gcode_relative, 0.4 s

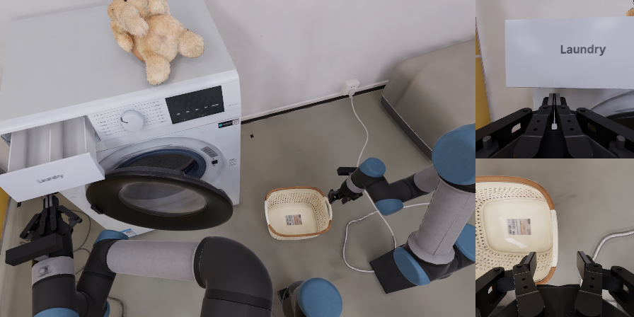R 322 -76 242, 3 14 -99, -25 -96 -14, 51. L 394 832 736, 100 7 -5, 7 -100 -1, 1. Camera -1 486 1371, 50 -16 -85, -31 -95 0

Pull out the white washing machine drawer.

T1 G91 G1 X0.0 Y0.0 Z0.0 A0.0 B0.0 C0.0 S51.3
T2 G91 G1 X-16.1 Y0.3 Z0.2 A0.0 B0.0 C0.0 S1.7
